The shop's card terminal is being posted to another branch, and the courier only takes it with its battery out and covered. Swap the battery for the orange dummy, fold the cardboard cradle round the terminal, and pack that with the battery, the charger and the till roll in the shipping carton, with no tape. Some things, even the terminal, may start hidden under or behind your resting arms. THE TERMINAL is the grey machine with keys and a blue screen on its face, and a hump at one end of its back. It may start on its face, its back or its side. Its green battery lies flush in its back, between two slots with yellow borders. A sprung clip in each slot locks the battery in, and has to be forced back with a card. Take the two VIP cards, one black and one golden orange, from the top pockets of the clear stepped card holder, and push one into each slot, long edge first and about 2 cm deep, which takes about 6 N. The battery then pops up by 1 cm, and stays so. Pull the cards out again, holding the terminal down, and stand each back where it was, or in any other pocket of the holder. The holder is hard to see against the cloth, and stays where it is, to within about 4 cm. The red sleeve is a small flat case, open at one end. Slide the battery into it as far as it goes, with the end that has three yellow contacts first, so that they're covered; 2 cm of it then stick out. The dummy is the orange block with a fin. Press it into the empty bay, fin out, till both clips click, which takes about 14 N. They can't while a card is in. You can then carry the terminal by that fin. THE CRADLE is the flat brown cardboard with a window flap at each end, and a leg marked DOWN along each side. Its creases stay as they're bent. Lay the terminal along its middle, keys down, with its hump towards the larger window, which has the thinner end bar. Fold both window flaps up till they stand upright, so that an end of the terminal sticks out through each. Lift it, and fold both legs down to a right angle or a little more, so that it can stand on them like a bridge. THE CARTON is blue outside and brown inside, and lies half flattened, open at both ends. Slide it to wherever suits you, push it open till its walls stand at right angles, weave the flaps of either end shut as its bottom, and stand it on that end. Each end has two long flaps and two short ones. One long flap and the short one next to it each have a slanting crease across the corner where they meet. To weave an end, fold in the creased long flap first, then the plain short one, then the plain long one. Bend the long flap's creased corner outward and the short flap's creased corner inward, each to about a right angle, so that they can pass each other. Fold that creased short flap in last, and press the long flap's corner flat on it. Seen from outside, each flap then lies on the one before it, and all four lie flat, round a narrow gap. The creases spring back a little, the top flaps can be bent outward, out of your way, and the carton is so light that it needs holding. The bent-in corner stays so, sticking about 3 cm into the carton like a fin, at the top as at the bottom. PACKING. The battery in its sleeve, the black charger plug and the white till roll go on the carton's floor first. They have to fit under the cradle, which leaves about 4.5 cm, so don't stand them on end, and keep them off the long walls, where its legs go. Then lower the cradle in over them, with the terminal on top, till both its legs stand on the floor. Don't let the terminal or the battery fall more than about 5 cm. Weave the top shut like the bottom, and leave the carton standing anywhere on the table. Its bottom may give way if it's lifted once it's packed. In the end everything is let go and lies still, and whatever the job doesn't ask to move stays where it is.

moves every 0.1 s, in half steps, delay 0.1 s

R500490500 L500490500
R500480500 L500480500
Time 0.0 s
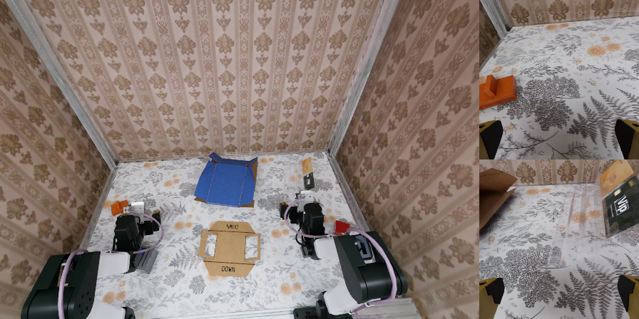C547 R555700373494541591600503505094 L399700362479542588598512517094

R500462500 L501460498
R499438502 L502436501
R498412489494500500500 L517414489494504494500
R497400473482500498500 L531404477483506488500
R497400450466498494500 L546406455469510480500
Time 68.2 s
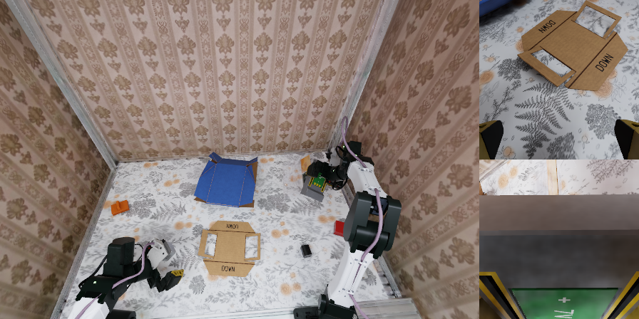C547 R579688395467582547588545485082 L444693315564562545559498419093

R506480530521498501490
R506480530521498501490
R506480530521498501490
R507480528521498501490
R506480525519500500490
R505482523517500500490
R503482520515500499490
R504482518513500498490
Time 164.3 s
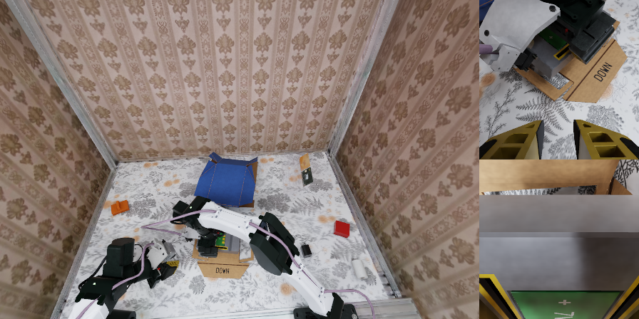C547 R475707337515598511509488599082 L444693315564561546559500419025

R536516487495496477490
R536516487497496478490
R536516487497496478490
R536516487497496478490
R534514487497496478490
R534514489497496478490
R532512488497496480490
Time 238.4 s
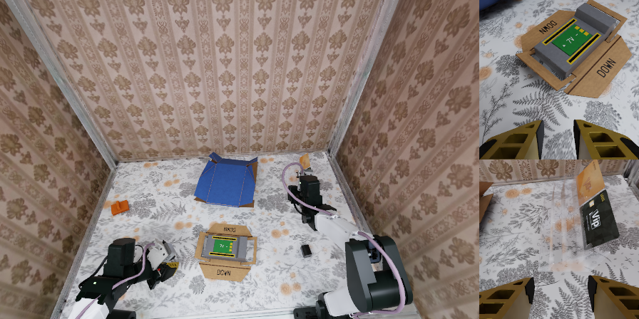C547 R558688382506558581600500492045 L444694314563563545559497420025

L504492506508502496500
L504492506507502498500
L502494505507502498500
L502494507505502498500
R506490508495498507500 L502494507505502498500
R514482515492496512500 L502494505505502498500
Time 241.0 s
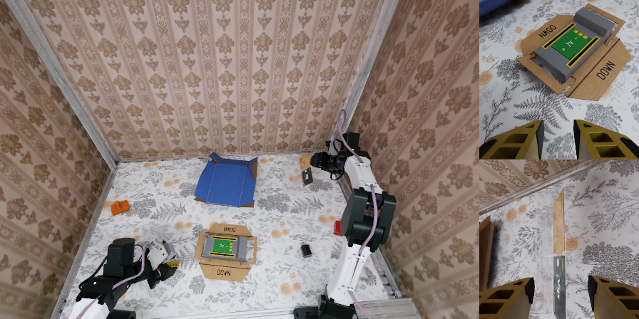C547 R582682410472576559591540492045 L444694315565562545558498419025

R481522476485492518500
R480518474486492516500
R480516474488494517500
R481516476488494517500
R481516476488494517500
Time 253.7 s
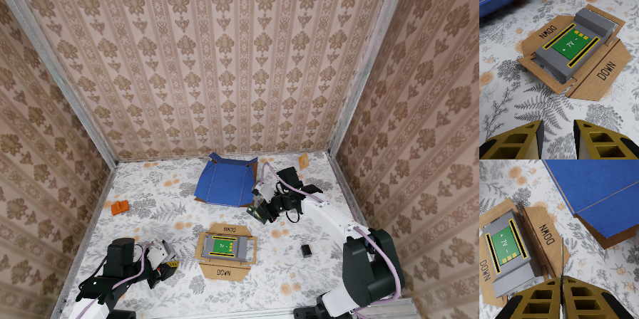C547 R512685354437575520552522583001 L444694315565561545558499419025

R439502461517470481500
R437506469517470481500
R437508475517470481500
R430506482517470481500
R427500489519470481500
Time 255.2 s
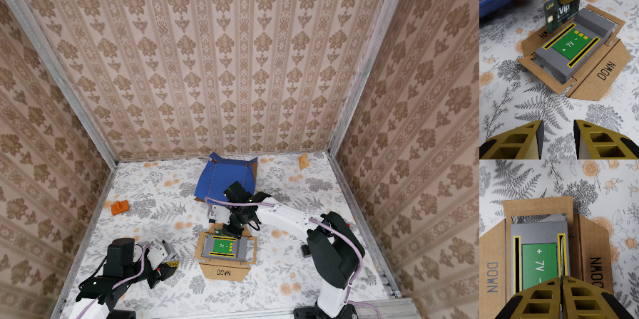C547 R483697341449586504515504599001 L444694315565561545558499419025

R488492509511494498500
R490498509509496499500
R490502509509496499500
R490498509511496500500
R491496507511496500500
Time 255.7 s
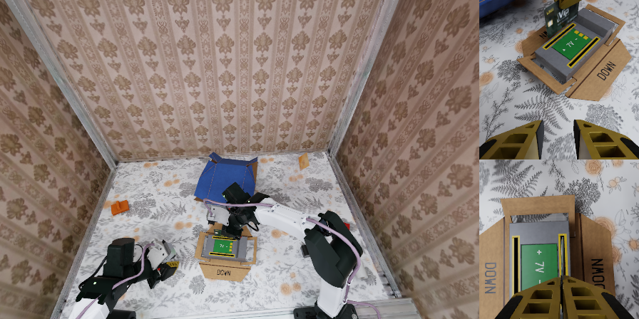C547 R482698341450586503514504599001 L444694315565561545558499419025

R494494506509496499500
R494496504507496498500
R497496503508496496500
R497496503508496496500
R497496503507496498500
R497496503507496498500
R495496502507496498500
R495496502507496498500
R497496503507496498500
R495496502507496498500
R495496502507496498500
R497496503507498498500
R495496502507498498500
R497496503507498498500
R497496503507498498500
R497496503507498498500
R497496503507498498500
R497502501508496496500
R497508501506496496500
R496514501505496498500
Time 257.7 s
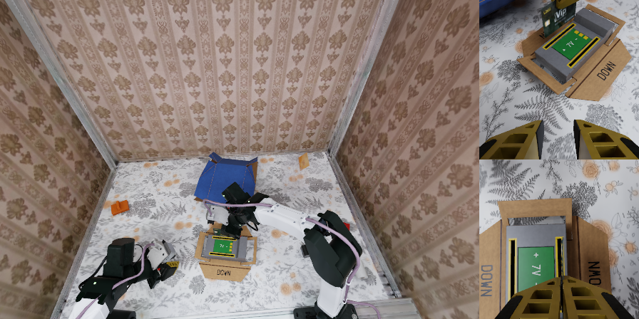C547 R482698342449586505513502599001 L444694315565561545558499419025

R498520499505496498500
R498516499505496498500
R496512499505496498500
R496510501505496498500
R496510501505496498500
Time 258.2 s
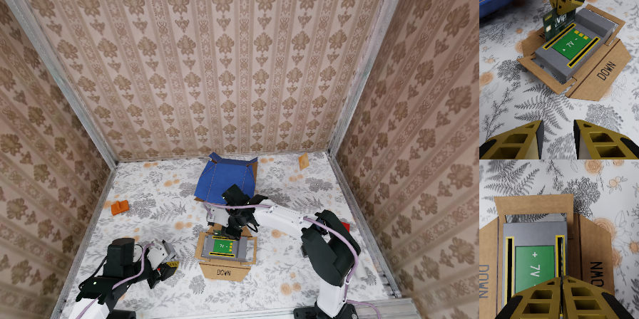C547 R482700341450586505513502599001 L444694315565561545558499419025

R498508499
R498504499
hold
hold
hold
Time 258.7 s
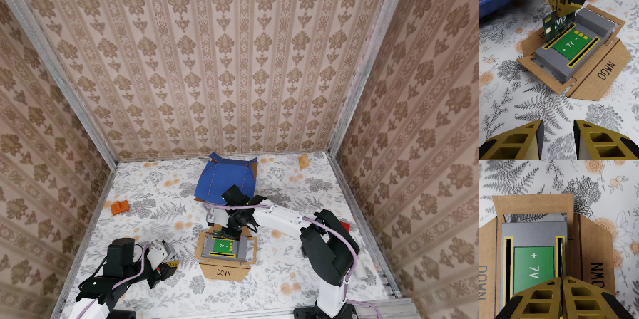C547 R481701341450586505512502599001 L444694315565561545558499419025

hold
hold
hold
hold
R500504500
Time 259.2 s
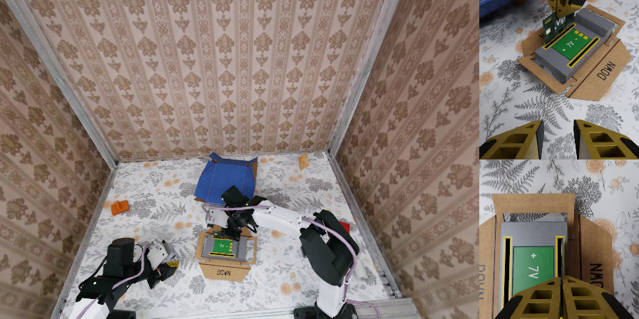C547 R481701341451587506511500599001 L444694315565561545558499419025

R500508500
R500512500
R498516499
R497520501
R497522501
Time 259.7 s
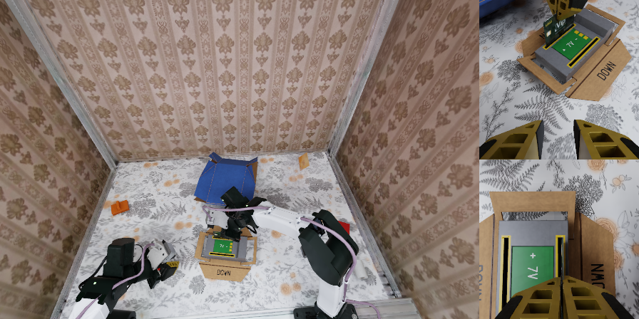C547 R481703341450587506511499599001 L444694315565561545558499419025

R501520503
R501516504
R501514504
R501514504
R501518504
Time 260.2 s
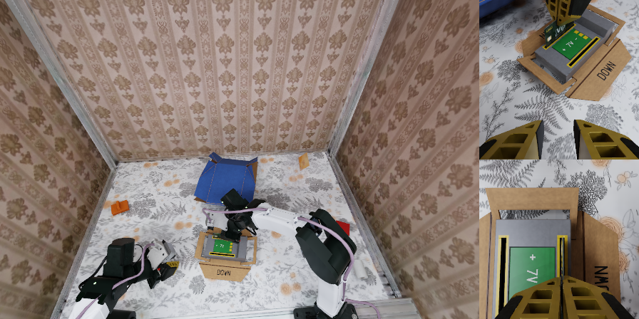C547 R481705341450587506510500599001 L444694315565561545558499419025

R501520504
R501518504
R503514503
R503510503
R503510503
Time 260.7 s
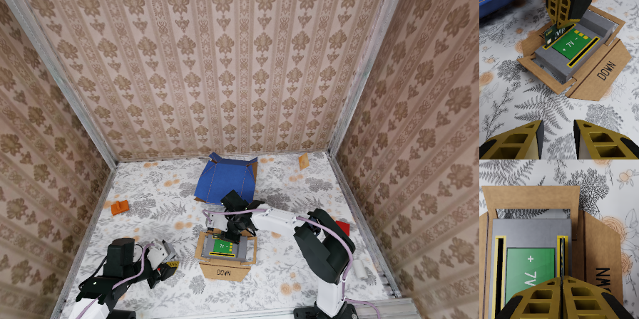C547 R481707341450587506510499599001 L444694315565561545558499419025

R503508503
R503508503
R503508503
R503508503
R503508503
R503506503
R503504503
hold
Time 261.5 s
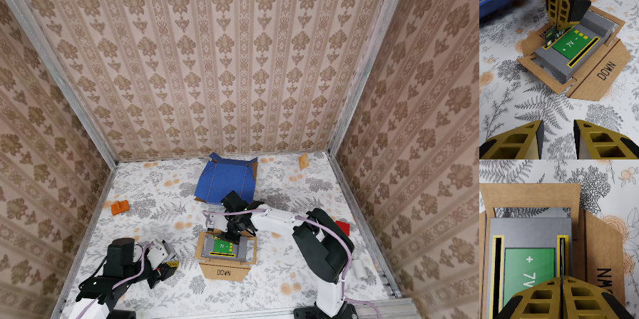C547 R481708341450587506510500599001 L444694315565561545558499419025

hold
R502500501500502500530
R502500501500502500530
R502500501500502500520
R501496503
R499494502
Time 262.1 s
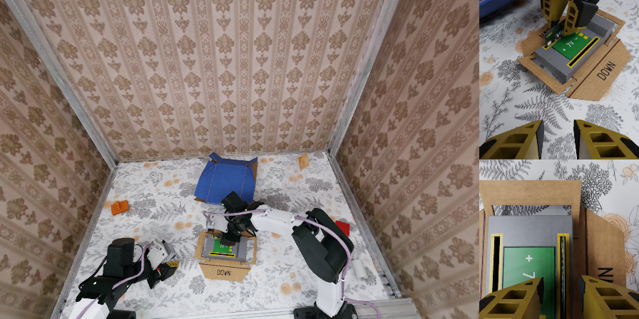C547 R481709341451587506510499599030 L444694315565561545558499419025

R499494502
R499494502
R501494503
R501494503
R501494503
R499494502
R499494502
R499494502
R499496502
R499494502
R500494500
R500496500
R500496500
R499496502
R500472500500500500516
R500448500500500500516
R519414517499510504508
R536380536497518508500
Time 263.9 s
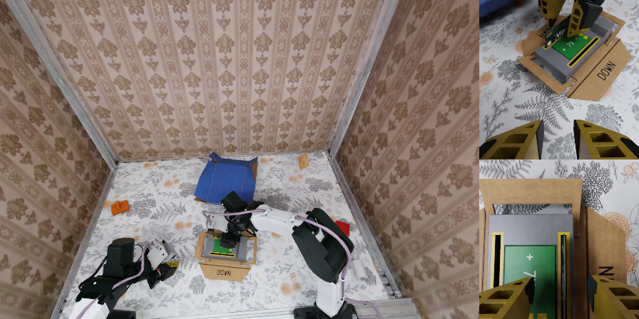C547 R481708341452587505511500599045 L444694315565561545558499419026

R555376549498526512500
R562382552497528516500
R562402541495528515500
R539428516493518514500
R534430517492518516500
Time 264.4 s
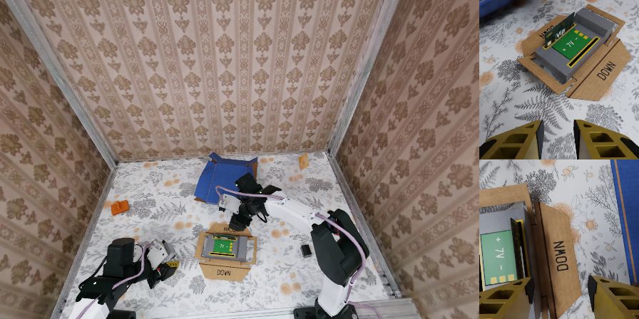C547 R492695353451586514527500596045 L444694315565561545558499419026

R538424524493520519500
R550414537495526521500
R536418530498520518500
R535418527499518521500
R536420530498520523500
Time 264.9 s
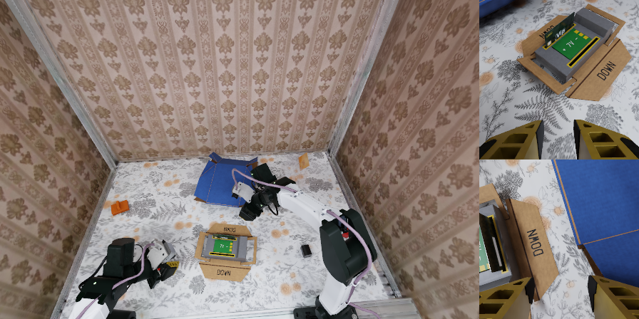C547 R502691361450585519542504591045 L444694315565561545558499419026

R548418538496524522500
R537422528499520521500
R534422529499520521500
R537430528497520520500
R544424537498524523500
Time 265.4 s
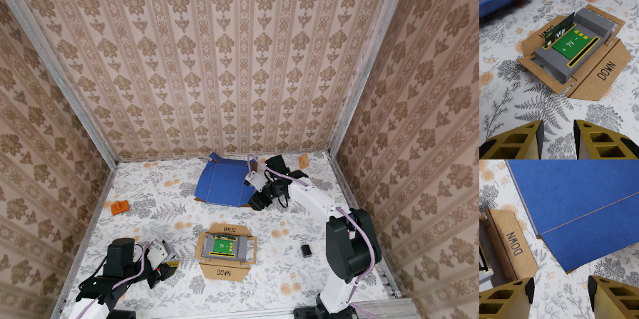C547 R511687369449582525554507584045 L444694315565561545558499419026

R555428547498528523500
R555438547496530522500
R552444546494528523500
R551454548494528523500
R553462549492528523500
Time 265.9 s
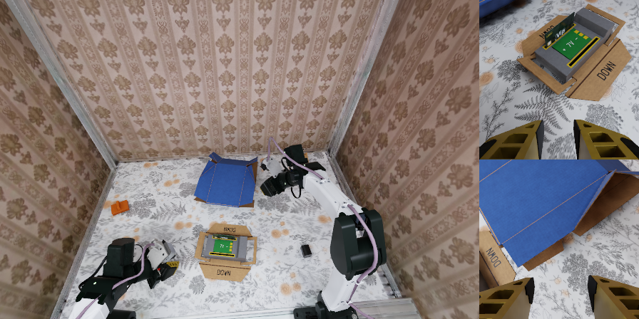C547 R525678381449577537570512571045 L444694315565561545558499419026

R551466548492528523500
R551464552494528523500
R551464552494528523500
R551464554495526521500
R551466554496528522500
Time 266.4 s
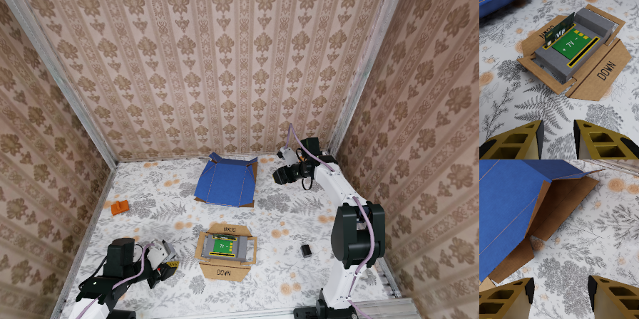C547 R539677392452575545582520554045 L444694315565561545558499419026

R553470555496528522500
R551472552496528524500
R556472558498528523500
R555472560498530523500
R555472560501528522500
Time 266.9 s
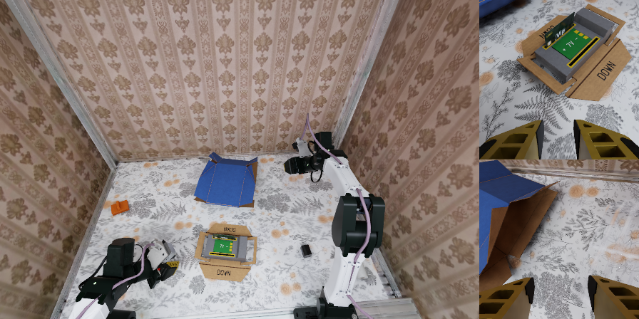C547 R552677403457574552589528536045 L444694315565561545558499419026

R554476562501530522500
R558478565501530522500
R558480565503530520500
R561484566503530520500
R560486564504530518500
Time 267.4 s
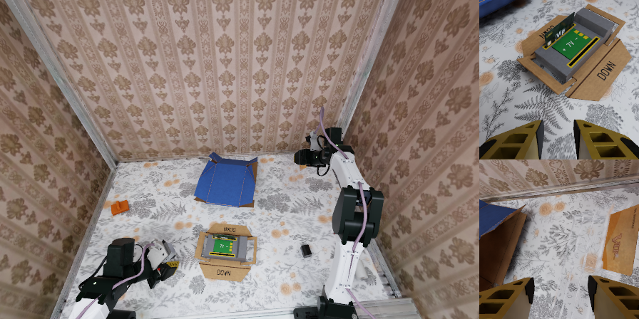C547 R565680414461572558592536516045 L444694315565561545558499419026

R558486565505530517500
R544482550506522513500
R538484543505520510500
R533484537506518508500
R533486537506516506500
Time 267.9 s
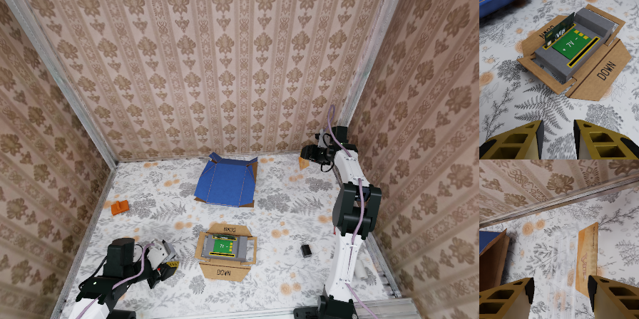C547 R573683423465570562590543502045 L444694315565561545558499419026

R534490531506516506500
R532486528507514505500
R527482526508512503500
R524480528508510503500
R522482527508510501500
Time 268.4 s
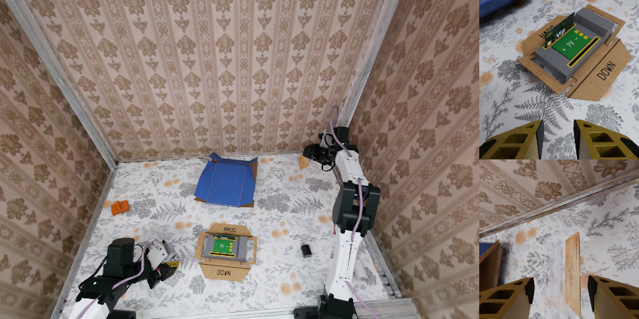C547 R577685426467570563589546495045 L444694315565561545558499419026

R521486524508510501500
R522488521508508501500
R519484517508508501500
R518482515506506500500
R514482514506506500500
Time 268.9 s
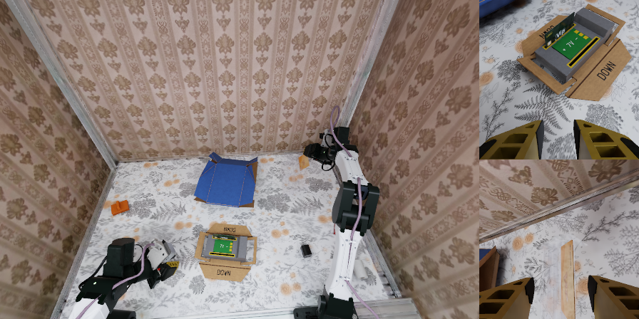C547 R578686428468569565588546493045 L444694315565561545558499419026

R512482513506504500500
R512480513506504500500
R512480513506504500500
R512480513506504500500
R512480513506504500500
R512478513506504500500
R511480510506504500500
R506488506
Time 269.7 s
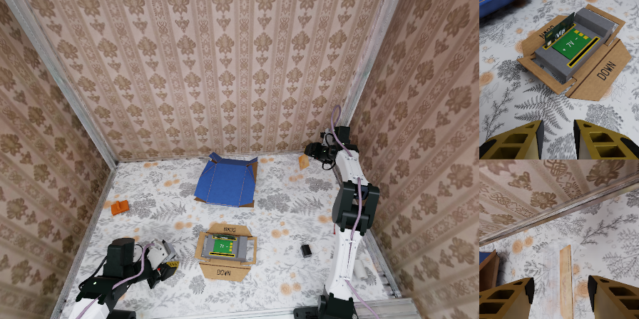C547 R580685429469569566588547493045 L444694315565561545558499419026

R503492503
R503492503
R503494503
R503494503
R503494503
R503494503
R503494503
R503494503
R501494503
R501494503
R501494503
R502494501
R499502502503500503500
R499508504502500507500
R496518501502500511500
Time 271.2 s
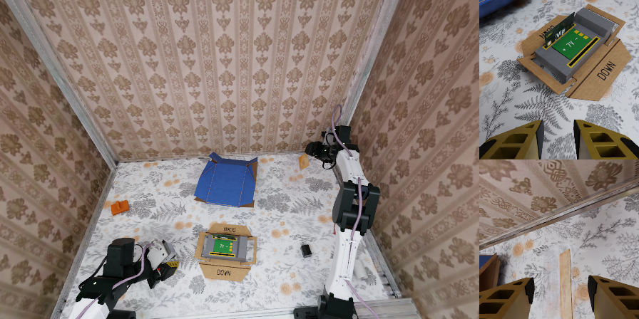C547 R580685430470567567588547493045 L444694315565561545558499419026

R492528497500498517500
R487536495500496519500
R482526498501494522500
R479526499503494522500
R477528498503492522500
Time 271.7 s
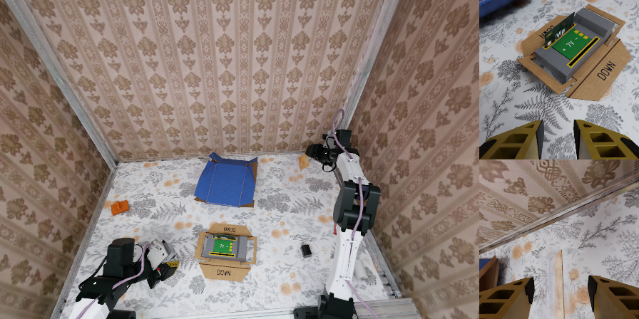C547 R581688430467565568585552491045 L444694315565561545558499419026

R480524495500494517500
R482520496500494517500
R482520496502494518500
R480522495502492518500
R481526493500492517500
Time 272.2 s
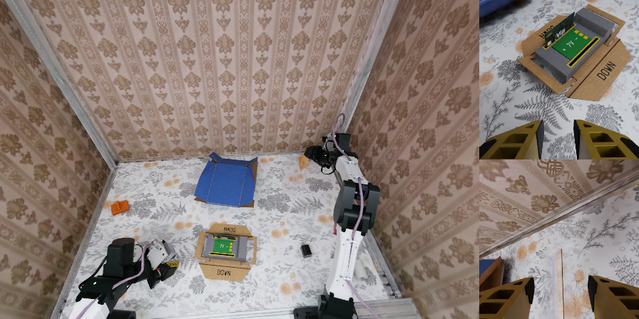C547 R580691431463562569582557492045 L444694315565561545558499419026

R480524495500492517500
R483518494499494515500
R484516492500494513500
R486512493499494510500
R486510491499494508500
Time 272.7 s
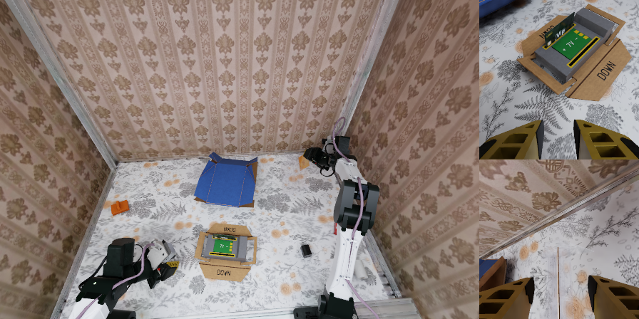C547 R579694431460560569578562492045 L444694315565561545558499419026

R486508491499494508500
R486508491499494508500
R486510491499494508500
R486508491499492508500
R486508491497492508500
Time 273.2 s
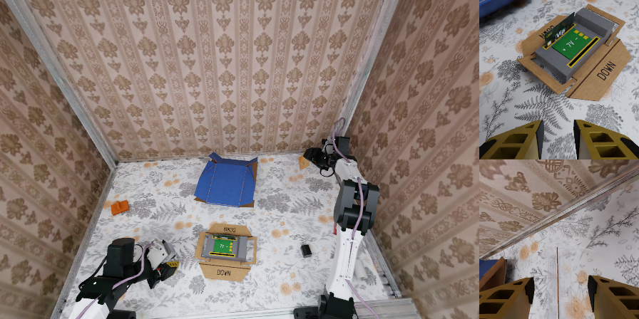C547 R579694431460559570578562492045 L444694315565561545558499419026

R488508492497494508500
R488508492497494508500
R488508492497494508500
R488506492497494508500
R488508492497494508500
R488508492497494508500
R488508492497494508500
R488506492497494508500
R488506492497494508500
R488506492498494506500
R490508492498494506500
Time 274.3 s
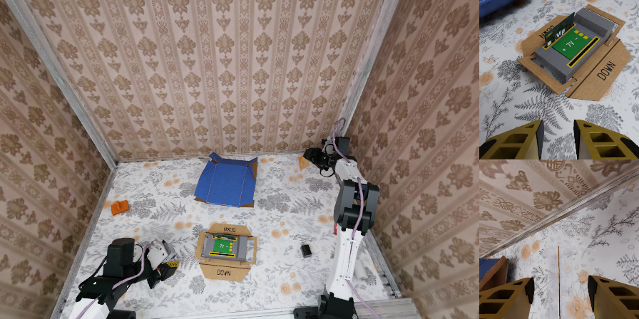C547 R578694431459559569578563493045 L444694315565561545558499419026

R490508492498496506500
R490508492498496506500
R492508493498496506500
R492508493498496506500
R492508493499496504500
R490508492499496504500
R490508492499496504500
R492508493499496504500
R492508493499496504500
R492506493499496504500
R492506493499496504500
R492506493499496504500
R492506493499496504500
R492508493499496504500
R492506493499496504500
R493504495
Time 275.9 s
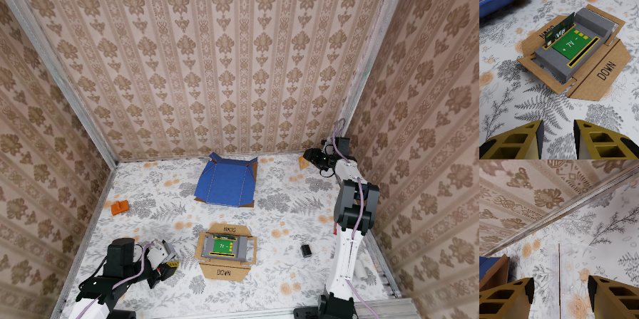C547 R578695430457559569577564493045 L444694315565561545558499419026

R495500496
R497502497
R497500497
R497502497
R497502497
R497502497
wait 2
R498500499499498502460
R498498499500498500460
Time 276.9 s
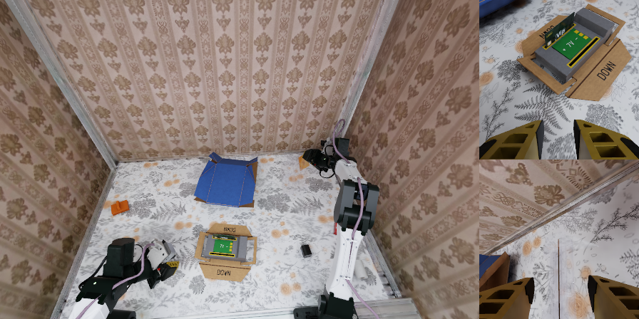C547 R577695430456559568576564494035 L444694315565561545558499419026

R500496500500500500476
R500498500
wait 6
R502492501
R502486501503500499500
R502478501
R502472501505500498500
R502466501507500498500
R502460501508500496500
R502452501510500497500
R502446501510500497500
R502436501512500496500
R502426501514500496500
R500414500517500495500
R501402498519500494500
R501386498521500495500
R499380496522500493500
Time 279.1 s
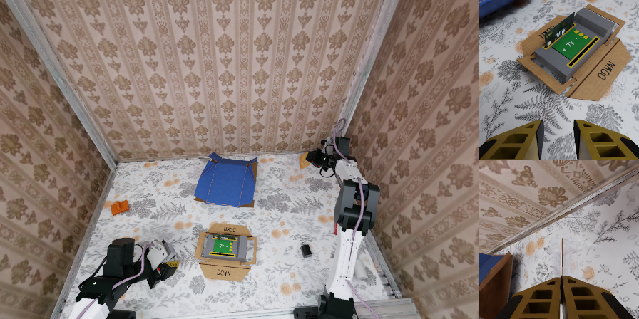C547 R577693430455557569576565495001 L444694315565561545558499419026

R492378476522496491500
R483378453523490489500
R467394433522484487500
R455410424522476485500
R447426422522472485500
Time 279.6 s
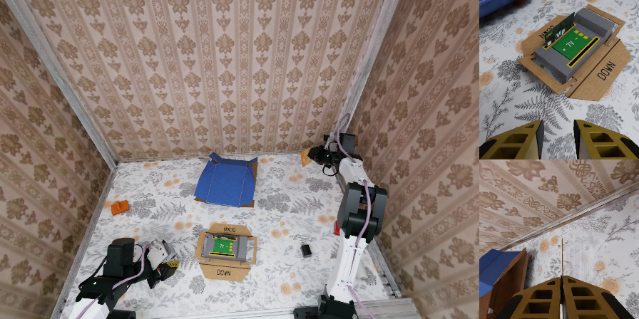C547 R575681423456555571578562501001 L444694315565561545558499419026

R455438442522474487500
R450442444522474487500
R440442441522470485500
R428444428522466485500
R435440443524470487500
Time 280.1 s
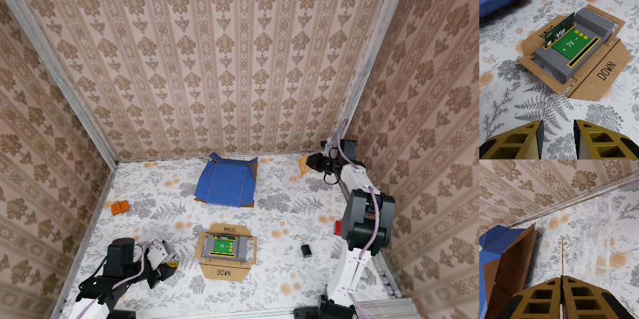C547 R569679410451556567581557512001 L444694315565561545558499419026

R435444439524470487500
R434452434522468487500
R427458425520466486500
R438456442519470488500
R435458437519470488500
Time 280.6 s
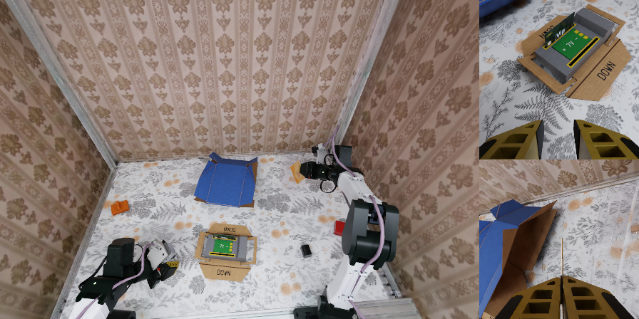C547 R560677399445556563582552526001 L444694315565561545558499419026

R434466430517468489500
R426474416515466488500
R437470433514470490500
R438472431512470489500
R434478428513470488500
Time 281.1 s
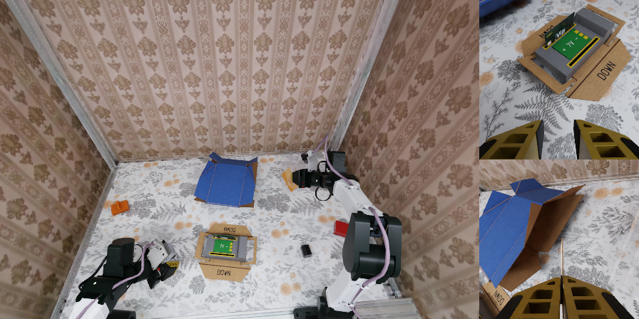C547 R549675388439556557580543543001 L444694315565561545558499419026

R426486414511466487500
R439482427510472489500
R442482431512472489500
R443488429511472487500
R431494418511470487500
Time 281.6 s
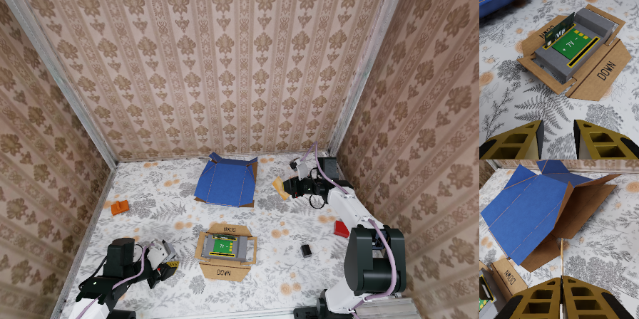C547 R538675377434557549574536557001 L444694315565561545558499419026

R446490432511474487500
R451492436511476487500
R451496436512476485500
R440502425510474482500
R453500436510478484500
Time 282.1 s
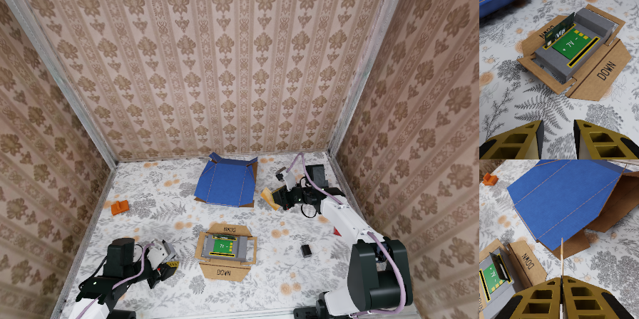C547 R526677365429559539564530571001 L444694315565561545558499419026

R456500440510480484500
R454504439510478482500
R443508429511474481500
R456502440510480484500
R461504444512480485500
